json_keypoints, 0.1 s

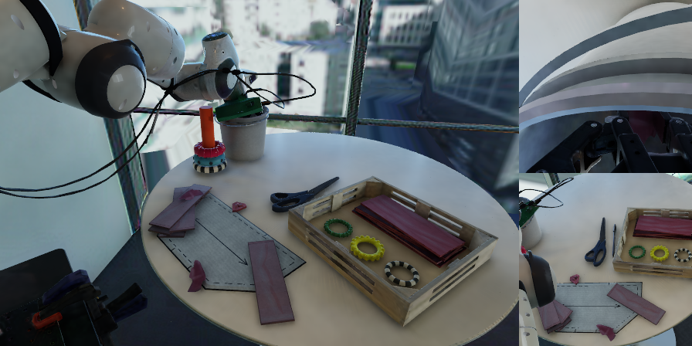R 802 394 65, 37 12 -92, -77 59 -23, 28. Camera 202 -431 463, 54 69 -47, 78 -62 -1
{"arm": {"points": [758.0, 379.5, 175.6, 821.0, 379.3, 70.7, 783.6, 407.9, 59.3]}}

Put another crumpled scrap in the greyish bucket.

{"arm": {"points": [759.5, 381.8, 175.4, 814.2, 389.4, 68.4, 799.0, 401.3, 63.3]}}
